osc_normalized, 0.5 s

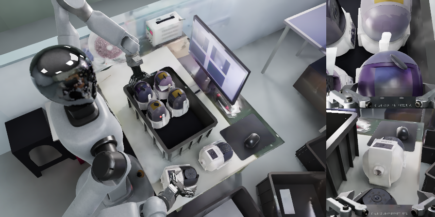R 297 -331 183, 78 23 -58, 26 -96 -2, 102. L 334 243 215, 2 -37 -93, -100 -5 0, 101. Camera 32 -534 1346, 26 45 -85, 87 -49 0

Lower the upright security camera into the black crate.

[0.000, 0.000, 0.000, 0.000, 0.000, 0.000, -1.00, 0.000, 0.001, -0.041, 0.000, 0.000, 0.000, -0.20]
